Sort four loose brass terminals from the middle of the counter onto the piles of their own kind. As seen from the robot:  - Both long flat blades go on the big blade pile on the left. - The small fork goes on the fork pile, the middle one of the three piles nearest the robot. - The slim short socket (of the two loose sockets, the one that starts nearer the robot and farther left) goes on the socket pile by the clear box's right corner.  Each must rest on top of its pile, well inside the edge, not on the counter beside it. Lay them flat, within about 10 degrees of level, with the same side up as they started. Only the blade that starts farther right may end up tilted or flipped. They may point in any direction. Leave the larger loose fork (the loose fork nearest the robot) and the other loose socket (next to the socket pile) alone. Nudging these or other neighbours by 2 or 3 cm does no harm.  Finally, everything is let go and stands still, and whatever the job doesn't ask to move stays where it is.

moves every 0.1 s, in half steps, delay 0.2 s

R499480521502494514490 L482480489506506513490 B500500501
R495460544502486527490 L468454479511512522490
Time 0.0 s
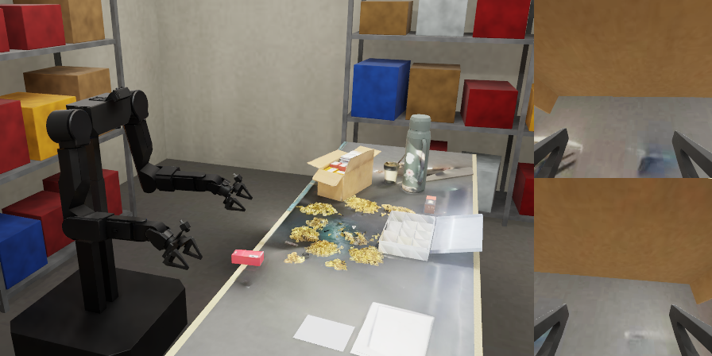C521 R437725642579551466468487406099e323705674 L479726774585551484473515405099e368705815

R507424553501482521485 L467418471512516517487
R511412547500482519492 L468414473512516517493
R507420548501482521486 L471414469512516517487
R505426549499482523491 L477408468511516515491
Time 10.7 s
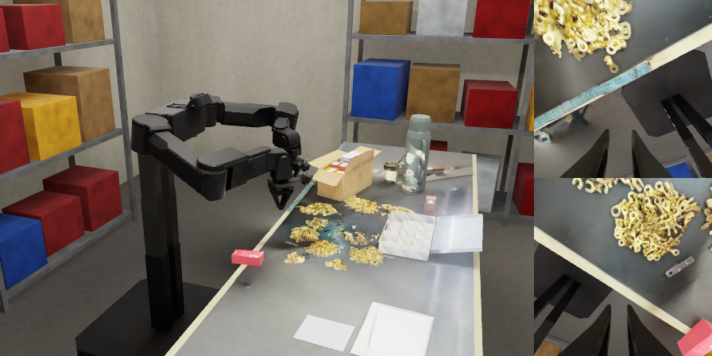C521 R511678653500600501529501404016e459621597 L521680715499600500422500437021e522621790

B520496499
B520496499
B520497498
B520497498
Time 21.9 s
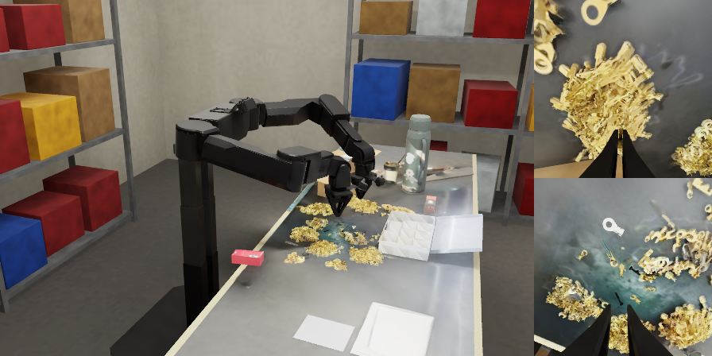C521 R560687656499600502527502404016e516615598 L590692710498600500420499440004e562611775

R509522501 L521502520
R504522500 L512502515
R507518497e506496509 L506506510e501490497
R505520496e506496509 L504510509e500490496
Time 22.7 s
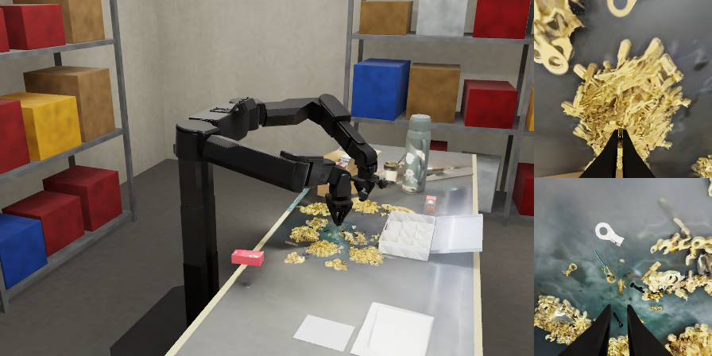C521 R561695656500600501526501404016e518617601 L593696714499600501420500439004e562611775

R502516499 L509490501
R502510499 L509490501
R504504500 L509490501
R506502500 L507490502
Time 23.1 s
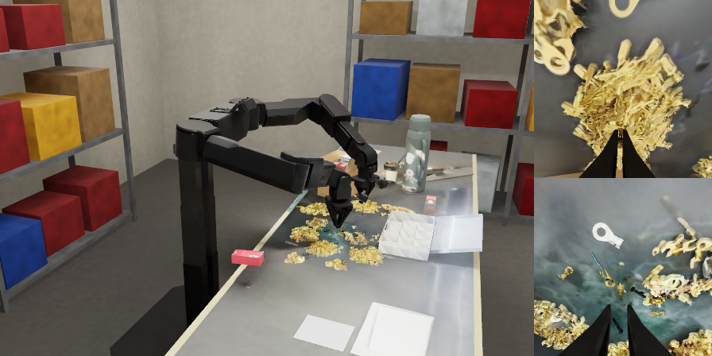C521 R561697656500600501526501404016e518618601 L593696714499600501421500439004e562611775

R504502500 L507490502
R504502499 L504494499
R504502499 L504494499
R504502499 L502494499
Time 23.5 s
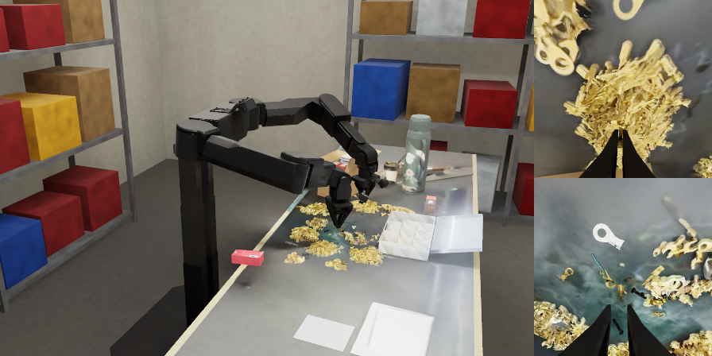C521 R561697656500600501526501403016e518618601 L594695714500600501421500439004e562611775

R504502499 L503494501
R504502499 L502494499
L502494499
L502494499
L502494499
L501496497
hold
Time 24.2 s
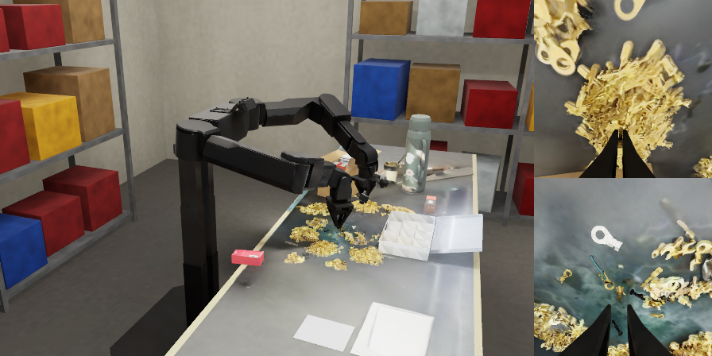C521 R561697656500600500526500403016e518618602 L594695714500600501421500439004e562611775

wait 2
R504502500
R510506503
R508504503
hold
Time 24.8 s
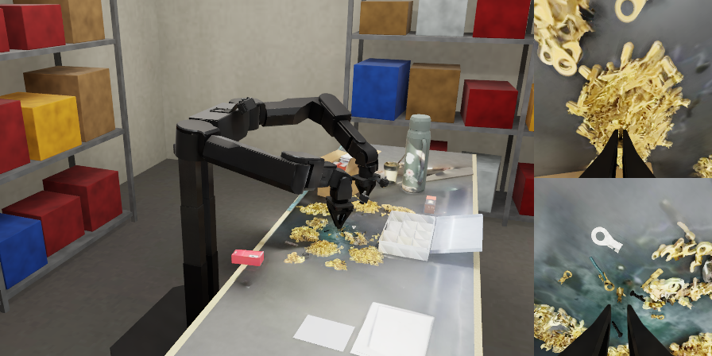C521 R562697656500600501526501403016e518618602 L594695714500600500421500439004e562610775

hold
hold
R501506497 L504498500
R502512495 L507496502
R500514496 L510496505
